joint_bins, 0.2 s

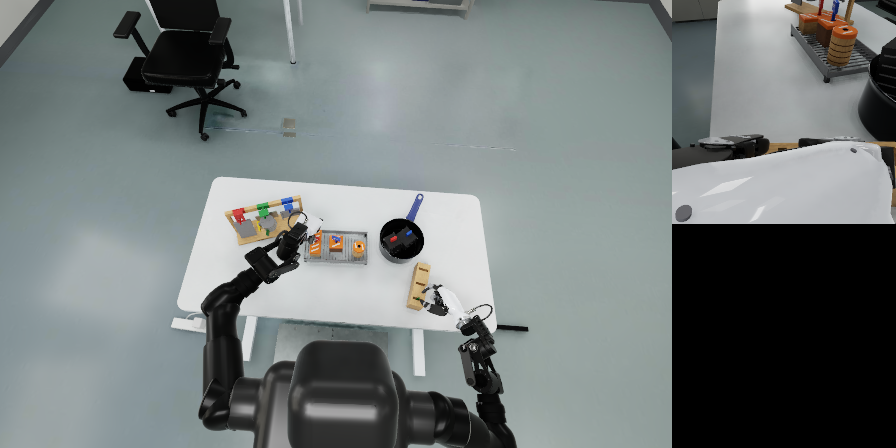R joints -21 -34 97 105 -82 23 -11, 338 -292 52, 22 89 -41, 97 -24 0, 24, tips -54 115 196, -56 176 187, -63 128 153, -84 130 144, -104 131 134. L joints -62 13 -35 -67 106 -40 27, 531 102 76, -7 -32 -94, 96 -27 2, 23, tips 38 128 191, 44 180 195, 56 130 159, 76 134 150, 96 137 141. Camera 67 10 1147, 43 2 -90, 7 -100 2

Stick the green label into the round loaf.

130 132 122 121 120 124 135 74 128 128 128 128 128 128 128 128 128 128 128 128 128 128 128 128 128 128 128 128 128 128 78 128 128 128 128 128 128 128 128 128 128 128 128 128 128 128
